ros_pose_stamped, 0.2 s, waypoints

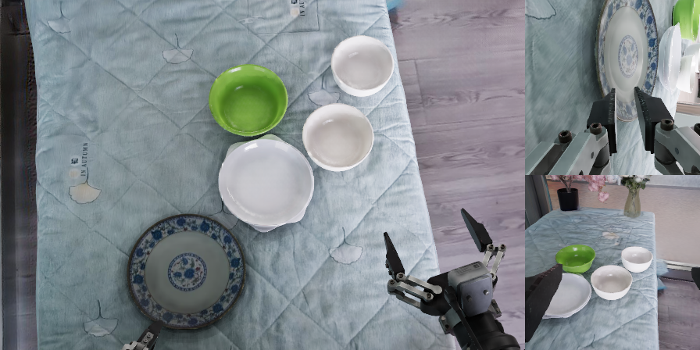R 423 -197 263, 95 17 -25, 18 -98 2, 100. L 366 162 53, 72 -47 -52, 40 -34 85, 15. Camera 153 34 1208, 35 -4 -94, -12 -99 0
right_pose: {position: {x: 0.4229, y: -0.1975, z: 0.2626}, orientation: {x: -0.787, y: -0.079, z: -0.610, w: 0.049}}
right_gripper: {position: 0.1004}
left_pose: {position: {x: 0.3664, y: 0.1620, z: 0.0528}, orientation: {x: 0.780, y: 0.390, z: 0.247, w: 0.422}}
left_gripper: {position: 0.0148}

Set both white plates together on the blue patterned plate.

left_pose: {position: {x: 0.4156, y: 0.1340, z: 0.0696}, orientation: {x: 0.827, y: 0.323, z: 0.234, w: 0.396}}
left_gripper: {position: 0.0219}
